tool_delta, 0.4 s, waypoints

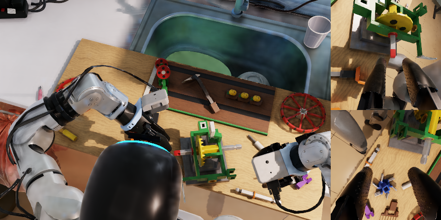R 204 731 249, -43 90 8, -29 -22 93, 50. L 1 744 319, 72 62 -31, 9 -53 -84, 23. Camera 860, 0 88 47, 100 0 0

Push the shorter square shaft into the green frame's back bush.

R475461545493513564501 L498500500500499499501
